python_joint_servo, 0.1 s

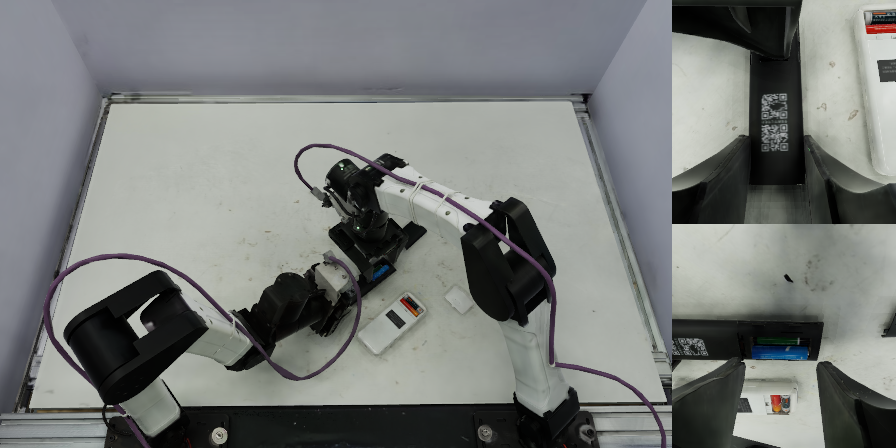R joints 39 125 99 -63 0 0, 302 -57 38, 3 2 -100, 63 -78 0, 52. L joints -51 95 22 47 1 0, 238 17 19, 56 -70 -45, -78 -62 0, 40. Camera -153 26 947, 51 0 -86, -1 -100 0
right.servo_j([0.681, 2.175, 1.733, -1.099, 0.008, 0.007])
right.gripper.move(0.052)
left.servo_j([-0.883, 1.666, 0.384, 0.812, 0.019, -0.001])
left.gripper.move(0.040)

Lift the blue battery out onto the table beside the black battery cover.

right.servo_j([0.681, 2.208, 1.735, -1.096, 0.005, 0.007])
right.gripper.move(0.053)
left.servo_j([-0.885, 1.677, 0.367, 0.738, 0.013, -0.002])
left.gripper.move(0.020)
